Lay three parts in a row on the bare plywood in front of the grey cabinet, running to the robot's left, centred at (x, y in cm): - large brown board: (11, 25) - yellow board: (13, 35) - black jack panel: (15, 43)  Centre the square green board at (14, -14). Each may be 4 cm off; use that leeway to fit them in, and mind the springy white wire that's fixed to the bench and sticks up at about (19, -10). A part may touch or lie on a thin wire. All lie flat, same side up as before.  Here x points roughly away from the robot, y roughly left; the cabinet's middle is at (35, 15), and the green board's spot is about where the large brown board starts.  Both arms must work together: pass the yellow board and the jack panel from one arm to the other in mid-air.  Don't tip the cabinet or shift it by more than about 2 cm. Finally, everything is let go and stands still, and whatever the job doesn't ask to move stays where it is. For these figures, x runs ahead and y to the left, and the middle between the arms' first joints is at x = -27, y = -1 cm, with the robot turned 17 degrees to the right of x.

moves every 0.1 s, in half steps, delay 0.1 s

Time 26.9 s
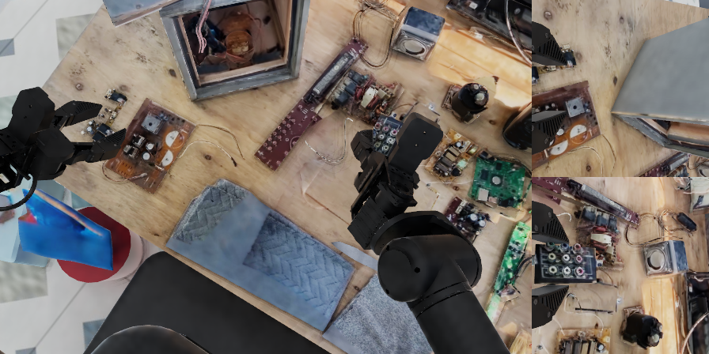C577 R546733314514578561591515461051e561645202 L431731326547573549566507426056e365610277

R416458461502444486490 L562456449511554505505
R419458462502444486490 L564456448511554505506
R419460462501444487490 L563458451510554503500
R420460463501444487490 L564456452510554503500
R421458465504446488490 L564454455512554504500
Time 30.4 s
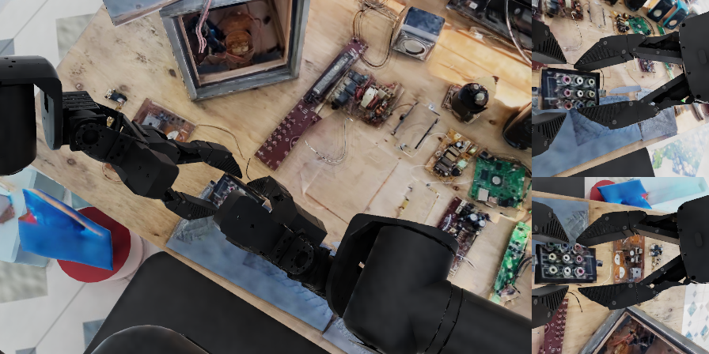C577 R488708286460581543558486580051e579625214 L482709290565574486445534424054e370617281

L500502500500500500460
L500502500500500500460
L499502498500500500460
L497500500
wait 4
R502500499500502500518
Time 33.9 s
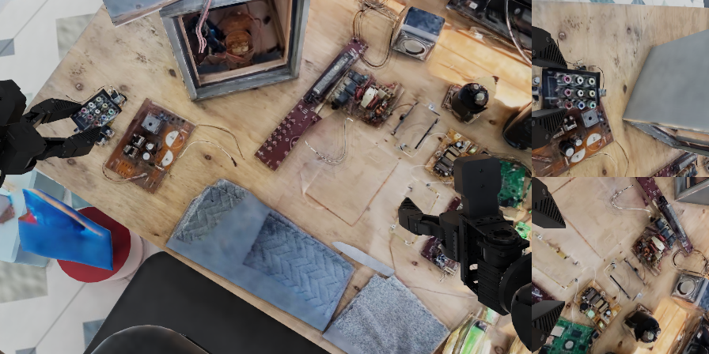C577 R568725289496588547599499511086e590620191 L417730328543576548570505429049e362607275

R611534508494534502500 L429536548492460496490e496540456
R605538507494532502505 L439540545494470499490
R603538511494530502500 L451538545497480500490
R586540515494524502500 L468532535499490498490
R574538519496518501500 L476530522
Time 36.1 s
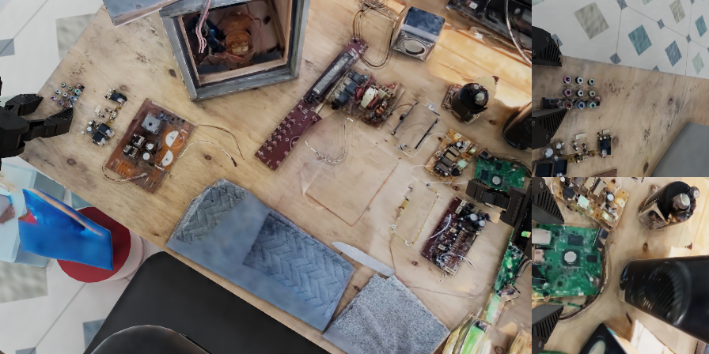C577 R604749297510591540597500476093e574630213 L399748340530579553587499451049e367625264

R499506496
R498504497498502501460 L500500500500502500515
R498504497498502501460 L500500500500502500515
R498502497500500500460 L498500501501500502513
R497502495500500500460 L498498501501500502506
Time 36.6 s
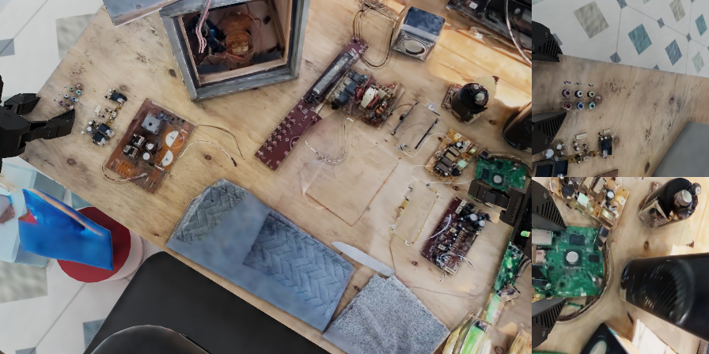C577 R605750297510591540597500476080e573630214 L400749340530579553587500451059e367626264

R499502496500500500460
R502502496498500501460
R500502497
R500502497
R499502496
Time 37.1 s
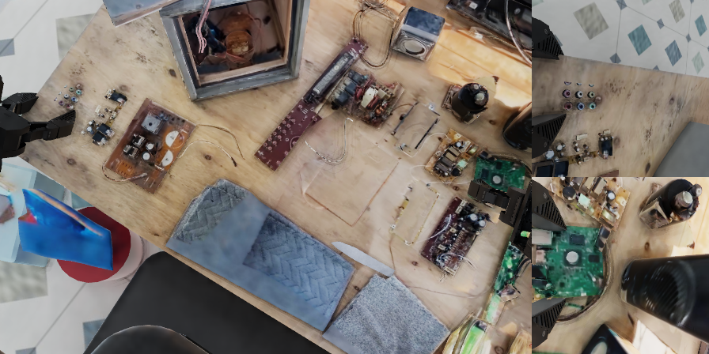C577 R604750297510591540597500476080e573630214 L399748340530579553587500450062e367626264

R499502496
R499502496
R500502497
R500502497
R499502496
R499502496
R500502497
R500502497
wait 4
R500500493 L500488497
R501500487 L499476496
R500498483 L501458487
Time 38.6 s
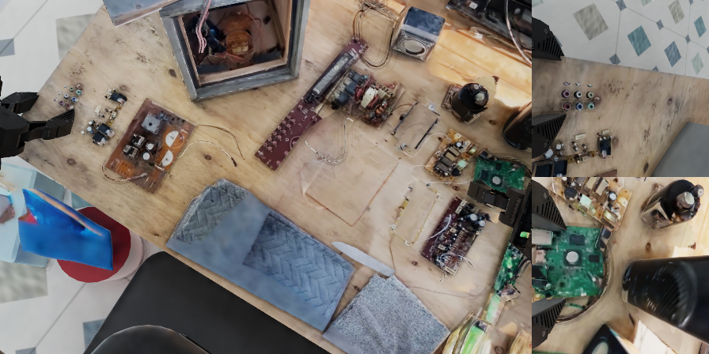C577 R604750296510591539597500476080e574630213 L399747340530579553587500451062e366623265

R500496483 L499446478
R499486488 L502438464
R498476494 L503434452
R489460498 L504442446
R480450499 L502450444e493434525
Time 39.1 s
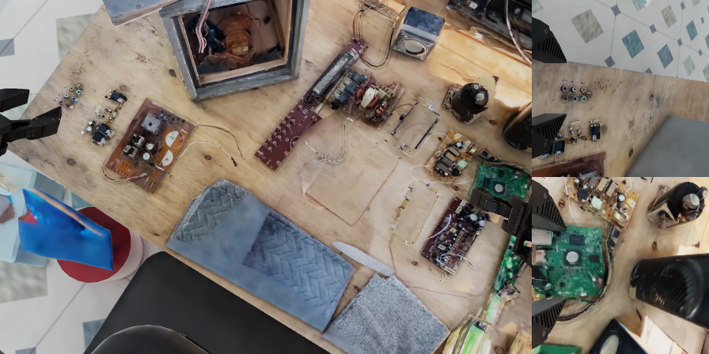C577 R604747292510592538597500476080e579629207 L399731335530578555587501451062e360606270

R458446503 L500464456e493454507
R439448504 L499474467
R412464501503500500490 L501486484
R397476497 L498496494
R383492494501502504490
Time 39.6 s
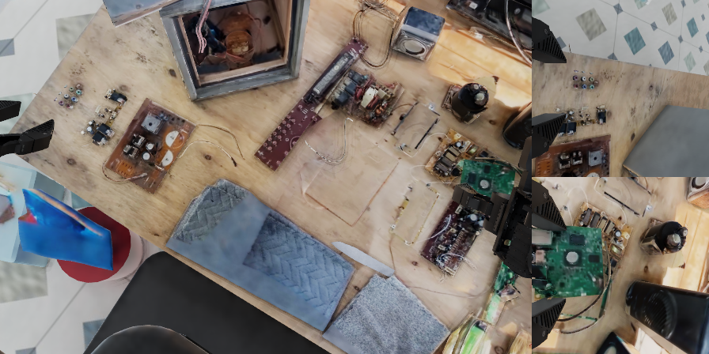C577 R590736292512591539597498475080e584627199 L400724327530579553587500451062e359596273

R384498496501504504490
R378502498
R376502497501502502490
R380506499501504502490
R380512499
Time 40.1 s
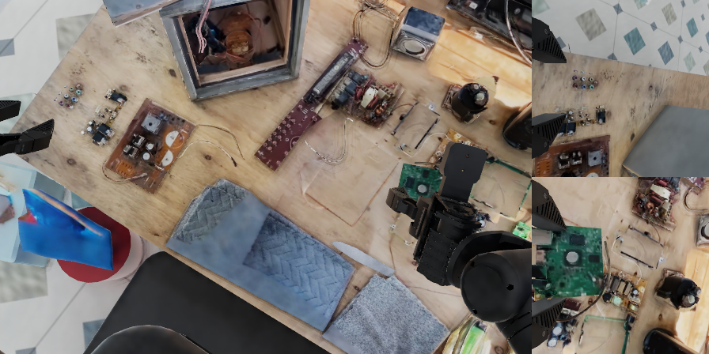C577 R563736290513591539596498471080e578634197 L400723327530579553587500451062e359596273

R394524502501502504490
R404534506
R433544508
R448550510
R473544507
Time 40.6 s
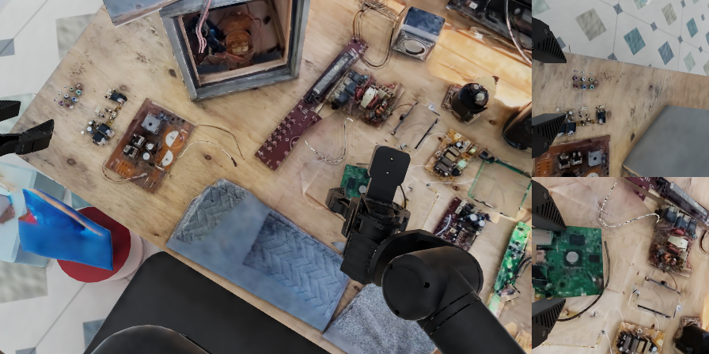C577 R540743292512591539595500470080e567642202 L400723327530579553587500451062e359596273

R482536505
R495522503
R498514501
R501506502
hold
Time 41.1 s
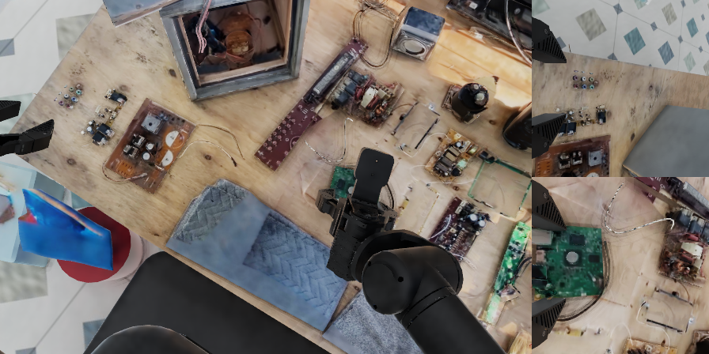C577 R538750293512591539595500470080e562644204 L400723327530579553587500451062e359596273

hold
hold
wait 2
R497500500500500500515
R498500501500500500515
R500500500500500500513
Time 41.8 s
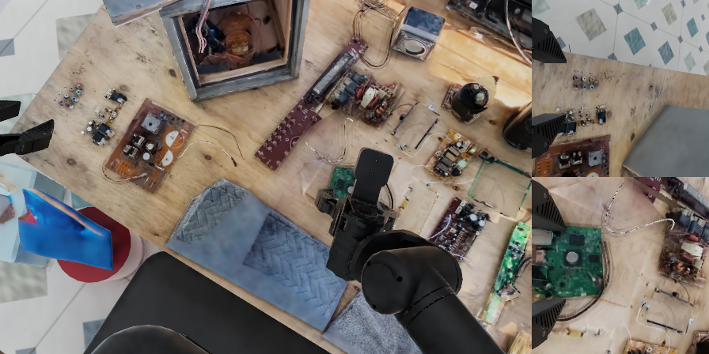C577 R537750293512591539595500470084e561644205 L400723327530579553587500451062e359596273

R502500499500500500506
hold
hold
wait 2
R500488497
R501474494
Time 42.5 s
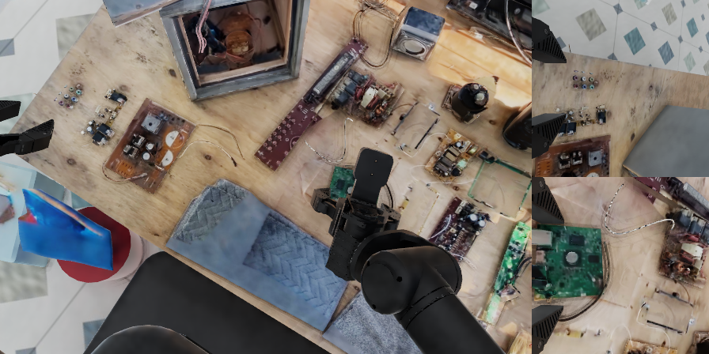C577 R537750293512591539595500470094e562644204 L400723327530579553587500451062e359596273

R505454482
R509440471
R517432454
R521428439
R525432436
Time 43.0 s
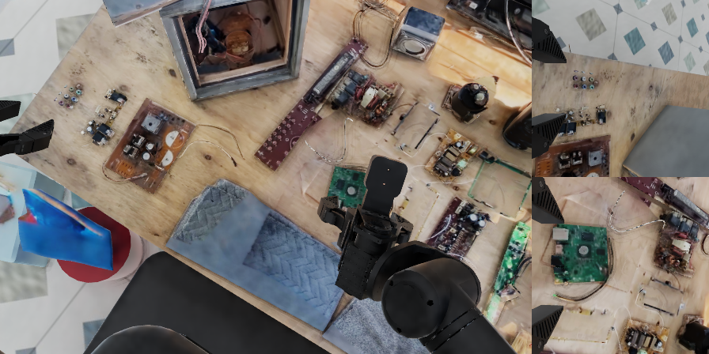C577 R539736285512591539595500470094e571641196 L400723327530579553587500451062e359596273

R524438437
R519454450
R513468464
R506482481
R503494493
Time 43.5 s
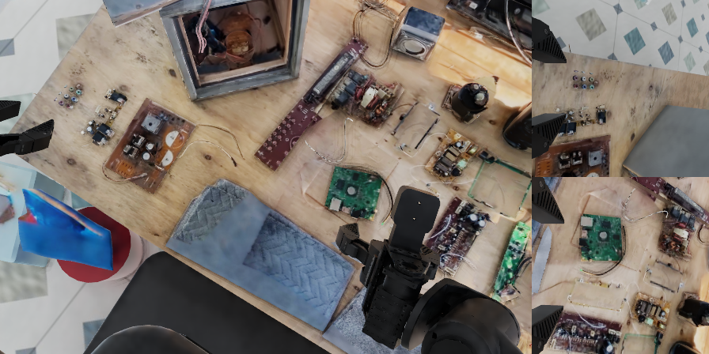C577 R544724273512591539595500470094e580634184 L400723327530579553587500451062e359596273

hold
hold
hold
hold
hold
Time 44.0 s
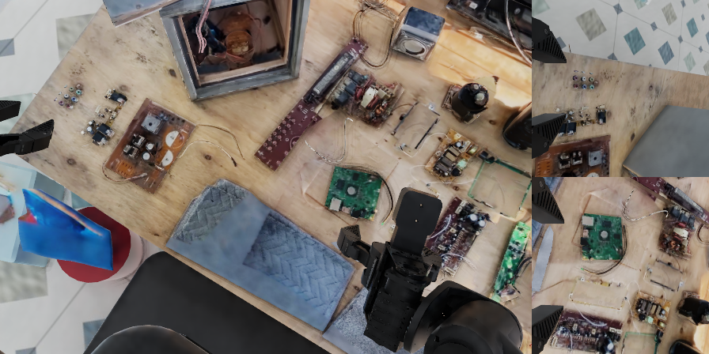C577 R544724273512591539595500470094e581634183 L400723327530579553587500451062e359596273

hold
hold
hold
hold
hold
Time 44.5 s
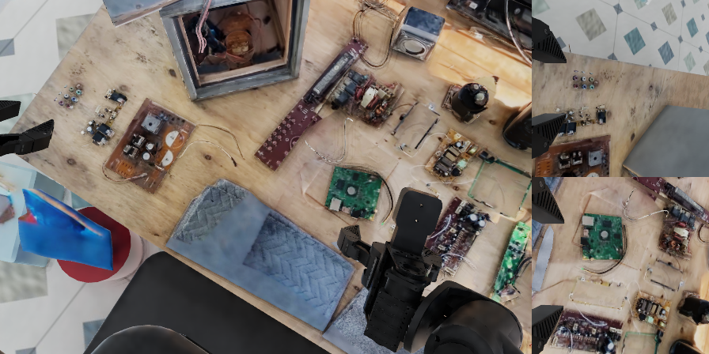C577 R544724273512591539595500470094e581634183 L400723327530579553587500451062e359596273

hold
hold
hold
hold
hold
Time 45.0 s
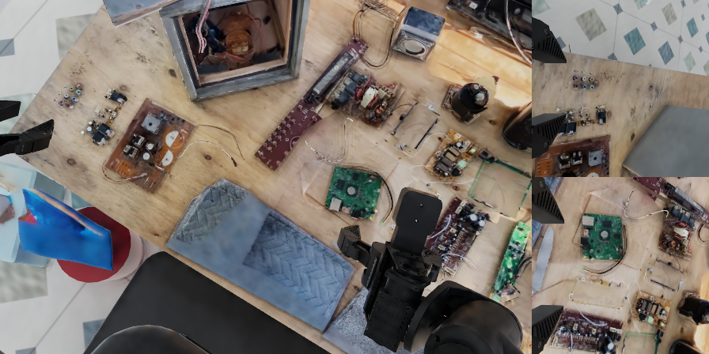C577 R544724273512591539595500470094e581634183 L400723327530579553587500451062e359596273

done
